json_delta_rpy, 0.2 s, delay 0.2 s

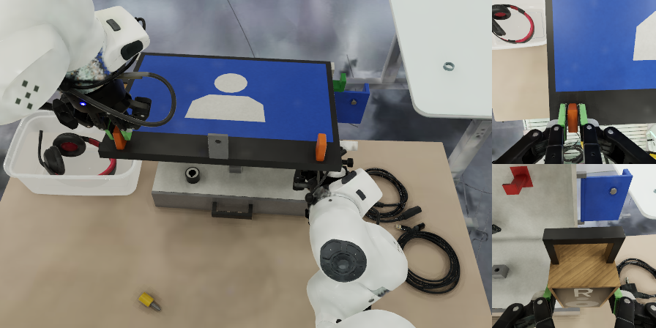R 585 -208 213, 86 -4 -50, -5 -100 0, 57. L 468 162 463, 21 -1 -98, -4 -100 0, 13. Camera 24 -54 1009, 58 2 -82, 3 -100 0

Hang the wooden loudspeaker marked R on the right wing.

{"right": {"position": {"x": 22.9, "y": -15.3, "z": -0.2}, "grip": 0.20}, "left": {"grip": 0.00}}
